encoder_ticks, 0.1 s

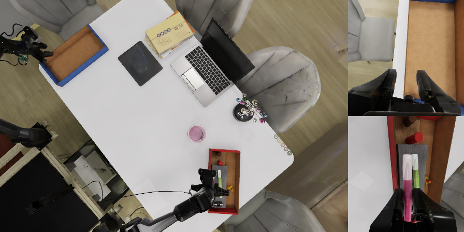R joints -14 130 -123 -9 64 -54, 516 -436 108, 29 -22 -93, 67 -65 36, 13. L joints 50 114 -81 -26 53 62, 317 572 89, 44 1 -90, 0 -100 -1, 32. Camera 533 -142 1063, 6 7 -100, 77 -64 0
1889,3523,644,1950,2775,1438,13,2621,3342,1127,1755,2650,2756,32

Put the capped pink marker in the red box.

1886,3532,623,1936,2763,1438,6,2621,3342,1127,1755,2650,2756,32
